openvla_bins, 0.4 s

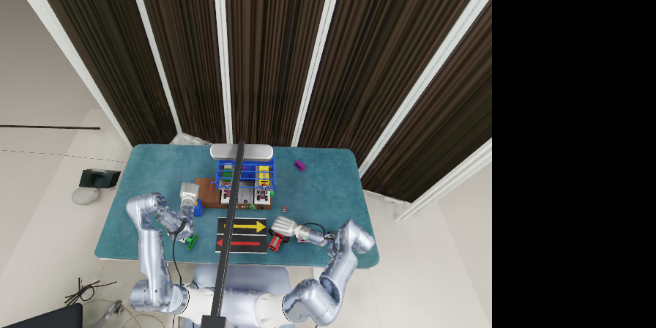R 155 357 1246, -27 84 48, -85 -44 29, 56, tips -25 89 117, -39 134 135, -34 77 77, -48 82 64, -65 80 58. L -255 178 1255, 0 57 82, 3 -82 57, 22, tips -6 100 113, 12 117 145, 13 82 72, 32 78 72, 49 80 66. Camera 1273, 0 -57 -82

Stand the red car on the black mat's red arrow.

126 132 131 128 127 127 67 129 131 125 128 123 127 128 128 128 128 128 128 128 128 128 128 128 128 128 128 128 70 128 128 128 128 128 128 128 128 128 128 128 128 128 128 128
